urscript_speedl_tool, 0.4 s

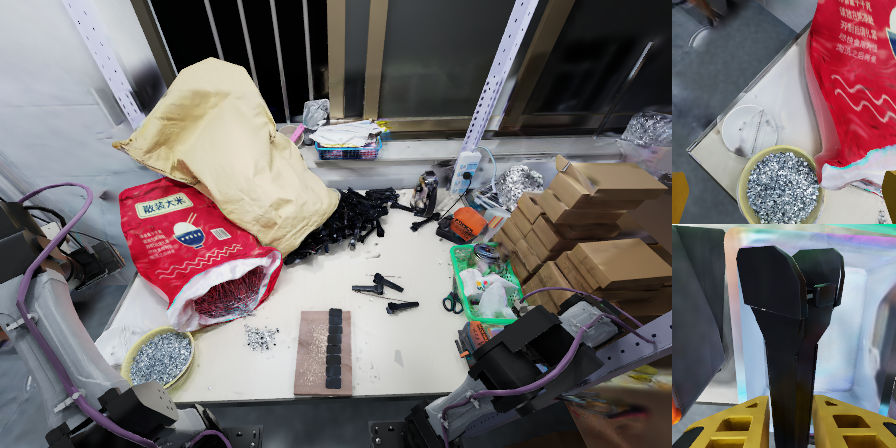R 463 742 262, -5 99 14, 100 4 9, 17. L -501 472 312, -42 79 45, 72 0 69, 93. Camera 827, -1 72 69, 100 1 0

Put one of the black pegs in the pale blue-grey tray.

speedl(in_tool([-0.018, 0.011, 0.035, 0.00, 0.00, 0.00]), a=5) # right
rq_move(255) # right
speedl(in_tool([0.000, 0.000, 0.000, 0.00, 0.00, 0.00]), a=5) # left
rq_move(0) # left
